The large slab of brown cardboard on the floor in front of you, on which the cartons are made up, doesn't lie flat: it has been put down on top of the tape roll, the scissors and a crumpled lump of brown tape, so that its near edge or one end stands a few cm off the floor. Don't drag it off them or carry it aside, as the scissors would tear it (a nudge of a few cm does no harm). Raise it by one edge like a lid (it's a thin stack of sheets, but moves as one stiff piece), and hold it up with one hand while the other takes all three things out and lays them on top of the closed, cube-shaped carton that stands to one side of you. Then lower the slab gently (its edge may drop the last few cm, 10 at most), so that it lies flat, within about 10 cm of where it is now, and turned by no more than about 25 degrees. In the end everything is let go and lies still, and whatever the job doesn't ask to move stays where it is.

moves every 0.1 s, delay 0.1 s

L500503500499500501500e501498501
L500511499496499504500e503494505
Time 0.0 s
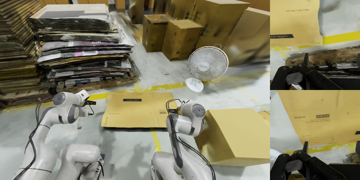C548 R590690360506588548401501510087e559649213 L410689377506586550400503508088e409649226

L501523497491499508500e506486512
L500536494485498514500e511477520
L497549491479496520500e515468531
L493558487474495526500e520460541
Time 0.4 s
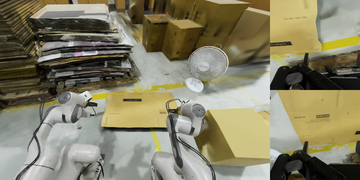C548 R590690360506588548401501510087e559649213 L411697375498591541401494508088e411646229

L489564483471495531500e524455552
L485566479468496536500e526452563
L481564475467497541500e528452573
L479559473468499544500e528454583
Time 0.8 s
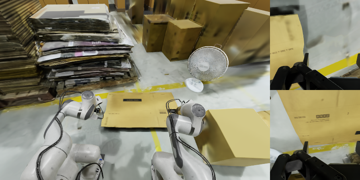C548 R590690360506588548401501510087e559649213 L407719366460591508409460513088e418634245

L480552474469503547500e528459591
L483543478472507549500e527465598
L490535485476513549500e526473604
L500529495480519547500e523481609
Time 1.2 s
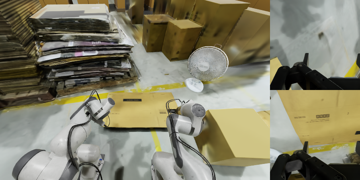C548 R590690360506588548401501510087e559649213 L402732357425566491435431532088e424626264

L513525504484525543500e520490612
L528525513489530537500e516499613
L545528519494535530500e512508612
L562531521498539521500e509517610
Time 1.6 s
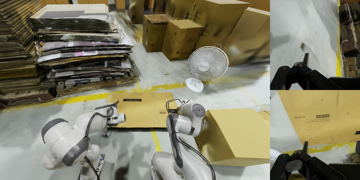C548 R590690360506588548401501510087e559649213 L405738357405529510481419555088e429623291

L578534518501542512500e507525605
L592535514504543503500e502531600
L603534508506541492500e497536595
L606530499507537484500e493540589
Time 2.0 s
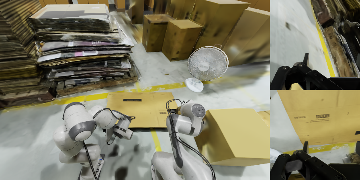C548 R590690360506588548401501510087e559649213 L428747362417518553515417554088e432628315

L605523492507532477500e490543582
L601515487506526472500e488544574
L593506484505521470500e486544566
L583498484504516469500e485543558
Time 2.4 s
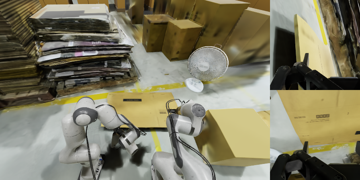C548 R590690360506588548401501510087e559649213 L462751358448531580510409541088e430639335

L571492485503512471500e486540549
L557489488502508474500e487535541
L543489491502505478500e489530532
L528491495501502484500e491523523
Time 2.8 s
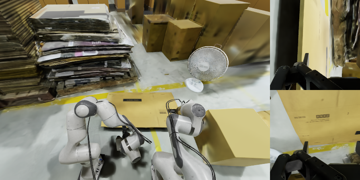C548 R590690360506588548401501510087e559649213 L479749354466539586492408539088e428646344

L516495498500500490500e494516516
L508497501500499495500
L505497503501499497500
L504496503
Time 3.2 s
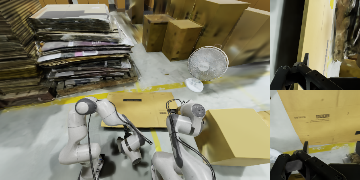C548 R590690360506588548401501510087e559649213 L482749353468541585488409540088e427649348

L504495504
L504495504
L503496503
L502497501
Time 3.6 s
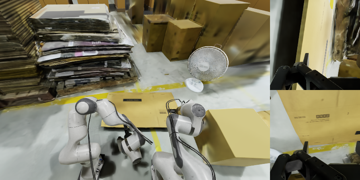C548 R590690360506588548401501510087e559649213 L482748354468541586486409538088e426650348

hold
hold
hold
hold
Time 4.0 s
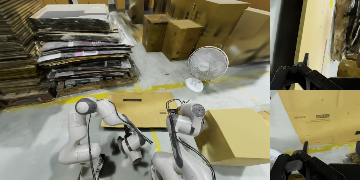C548 R590690360506588548401501510087e559649213 L483747354468541586486409538088e427650348

hold
L499513502500500500481
L499526503500500500481
L498539503500500500484
L499548502499501500494
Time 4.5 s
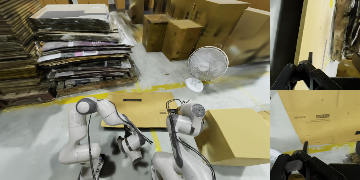C548 R590690360506588548401501510087e559649213 L482753355468540586486408537069e429652350

L501551500
L502550501
L501547506
L499544511
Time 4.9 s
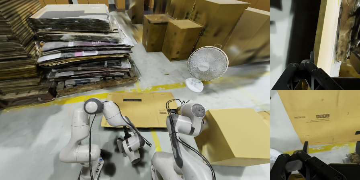C548 R590690360506588548401501510087e559649213 L481765357469540586486408537069e434658352

L495533521
L491523530
L488513536
L486508540
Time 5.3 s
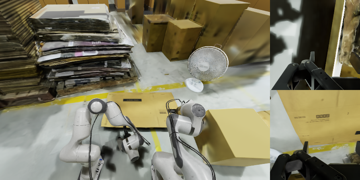C548 R590690360506588548401501510087e559649213 L479771363469540586484408537069e434661354

L488504531498500502460
L492502520498501503460
L497500509499502503460
L501500504500504502460
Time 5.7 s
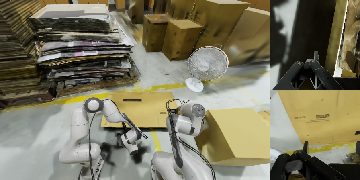C548 R590690360506588548401501510087e559649213 L476773370466541585483409538046e428661356

L502499503500504502460
L501495505502503503464
L501495505502503502465
L501496504501503501465
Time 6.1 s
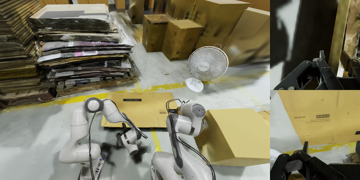C548 R590690360506588548401501510087e559649213 L476773370467541585485409538034e428659355

L502496503
L502497503
L502499502
L502500501
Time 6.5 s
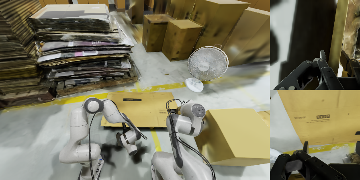C548 R590690360506588548401501510087e559649213 L476772370469540586487408538033e429657353

L502493500500499500490
L502486500500499501490
L502472500500499502490
L502460500501499503490
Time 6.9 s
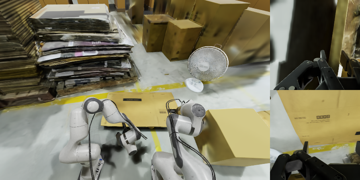C548 R590690360506588548401501510087e559649213 L476770371468540586488408538032e427654351

L501443501501499505490
L499431502502499506470
L497423504503499507471
L495420507503499507473
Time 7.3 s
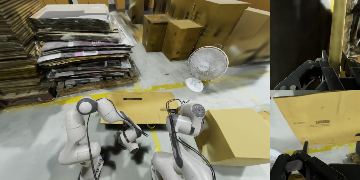C548 R590690360506588548401501510087e559649213 L478754373467537587493407537024e420647346

L492421511501498507476
L490423515498497506480
L486426523492496504481
L483425531488495503481
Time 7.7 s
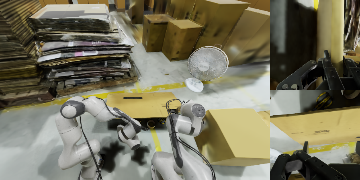C548 R590690360506588548401501510087e559649213 L480733377469536588500408538019e407641339

L483425539485494501481
L483425543483493500490
L482427548481493499490
L483428551481493499490
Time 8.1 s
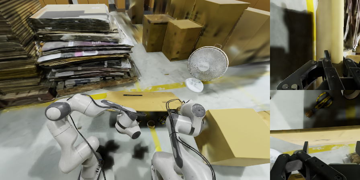C548 R590690360506588548401501510087e559649213 L480715387468547582502414550019e391643337

L483430554480494499490
L484431557480494500490
L485434559480494500490
L485437561479495500490
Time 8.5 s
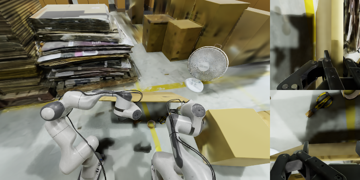C548 R590690360506588548401501510087e559649213 L479698403467561572502424565019e385648339

L485441562479495500490
L485445564478494500490
L485453559479494500490
L485460553480493500490
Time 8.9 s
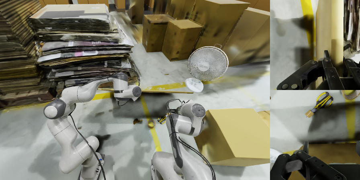C548 R590690360506588548401501510087e559649213 L478684420468572561502436577019e388649342

L486465548482493500490
L486475533486494500490
L486478531486494501490
L485481529487494501490
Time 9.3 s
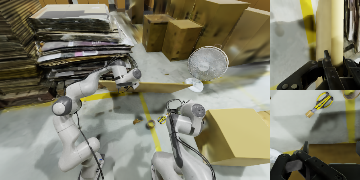C548 R590690360506588548401501510087e559649213 L478676432468578553502445583019e397650346

L484482530487494501490
L483487523488494500490
L482490520489494500490
L482493517489493500490
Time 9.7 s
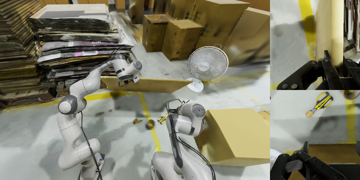C548 R590690360506588548401501510087e559649213 L479671439468581548503450586019e404650348

L481495516490493500490
L481496514490493501490
L480498512491494501490
L480499511491494501490
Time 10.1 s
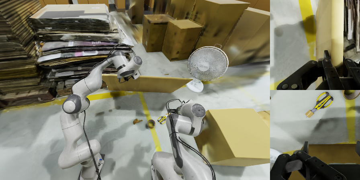C548 R590690360506588548401501510087e559649213 L479669443467583545502453588019e409650349

L479500511492494501490
L479501511491494501490
L478501510492494501490
L478503508492494501490
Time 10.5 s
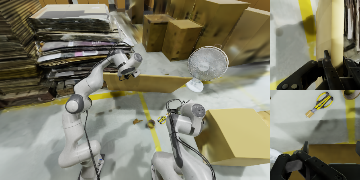C548 R590690360506588548401501510087e559649213 L480667446468584543502455589019e413650349

L478504505493494501490
L477505503494493501490
L477506502494493502490
L477507502494493502490
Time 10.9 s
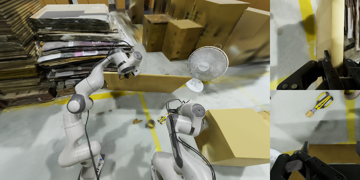C548 R590690360506588548401501510087e559649213 L480667447468585542502456590019e415650350

L476507502494493502490
L477507502494494502490
L482506500495496502490
L489505499497498501490
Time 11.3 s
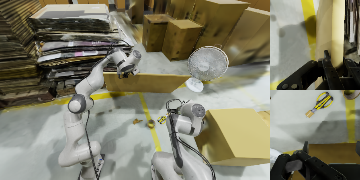C548 R590690360506588548401501510087e559649213 L475668447466586537498459591019e416651350

L496504499
L501503499
L502503499
L502503499
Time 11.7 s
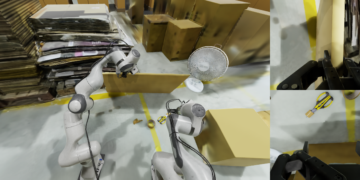C548 R590690360506588548401501510087e559649213 L474668447465586536497461592019e416651350

L502503499
L502503499
L502503499
L502503499
L502503500
L502502500
L502502501
L502502501
R494514501499499500489 L502502501
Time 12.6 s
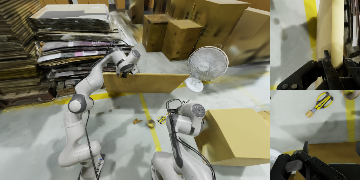C548 R590691360506588548401501510086e559649213 L473668447464586536497461592019e415651350

R488528503497497500489 L503501501
R483537504496496501491 L503501501
R479543507496495500489 L503500501
R478544508497495501490 L503500501
